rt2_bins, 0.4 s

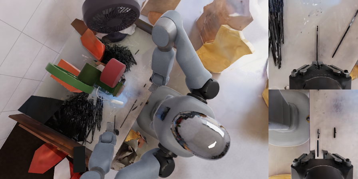R 192 -166 13, -1 0 -100, 100 1 -1, 19. L 272 291 10, 0 -1 -100, -89 -46 1, 3. Camera 272 3 1272, 2 -4 -100, -86 -51 0

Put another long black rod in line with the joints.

0 128 128 133 128 128 128 207 128 128 133 128 128 127 255
